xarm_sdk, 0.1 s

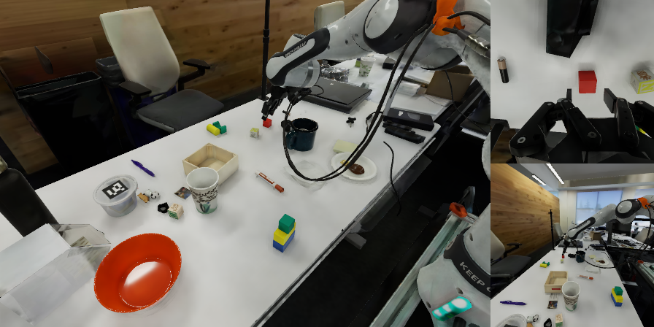R 782 -262 51, 32 9 -94, -26 97 0, 54. Camera 86 433 572, 61 -49 -63, -64 -77 -1
arm.set_servo_cartesian([782.0, -262.2, 50.6, 179.7, 19.6, -164.9])
arm.set_gripper_position(526)

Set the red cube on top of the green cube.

arm.set_servo_cartesian([781.2, -262.7, 38.8, 179.7, 19.6, -163.5])
arm.set_gripper_position(532)
